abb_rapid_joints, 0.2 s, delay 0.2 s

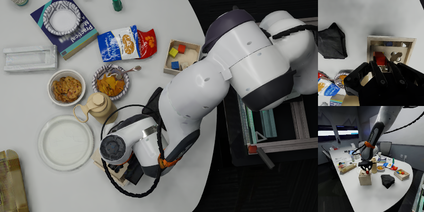R joints 24 27 -2 -123 -1 151 64, 523 212 153, 0 -1 -100, 66 75 -1, 29. Camera 409 295 1403, -2 -19 -98, -100 10 0
MoveAbsJ [23.8,26.8,-1.6,-123.3,-1.5,150.6,63.7], vmax, fine, tool0;
g_MoveTo 28.8;

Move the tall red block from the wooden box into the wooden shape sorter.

MoveAbsJ [23.9,26.6,-1.6,-123.7,-1.3,150.7,63.5], vmax, fine, tool0;
g_MoveTo 42.3;
